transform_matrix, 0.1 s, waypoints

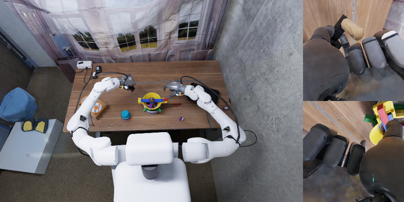R 497 -150 218, -2 16 -99, -94 -34 -3, 58, tips -57 -135 232, -54 -205 234, -17 -148 130, 6 -146 128, 25 -145 122. L 596 144 185, 30 29 -91, 75 -66 4, 15, tips -74 153 217, -76 177 217, -37 148 124, -17 150 123, 3 155 118. Camera -130 -5 1335, 46 -2 -89, -5 -100 -1
right matrix: 0.343 -0.939 -0.023 0.497 -0.926 -0.342 0.157 -0.150 -0.156 -0.032 -0.987 0.218; gripper: 0.058; thumb: -0.057 -0.135 0.232; index: -0.054 -0.205 0.234; middle: -0.017 -0.148 0.130; ring: 0.006 -0.146 0.128; little: 0.025 -0.145 0.122
left matrix: 0.590 0.748 0.305 0.596 0.692 -0.662 0.286 0.144 0.416 0.042 -0.908 0.185; gripper: 0.015; thumb: -0.074 0.153 0.217; index: -0.076 0.177 0.217; middle: -0.037 0.148 0.124; ring: -0.017 0.150 0.123; little: 0.003 0.155 0.118

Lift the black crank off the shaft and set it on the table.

right matrix: 0.480 -0.877 -0.015 0.493 -0.872 -0.479 0.103 -0.104 -0.098 -0.036 -0.995 0.222; gripper: 0.060; thumb: -0.057 -0.136 0.232; index: -0.054 -0.204 0.234
left matrix: 0.487 0.832 0.266 0.614 0.769 -0.552 0.321 0.183 0.414 0.049 -0.909 0.155; gripper: 0.000
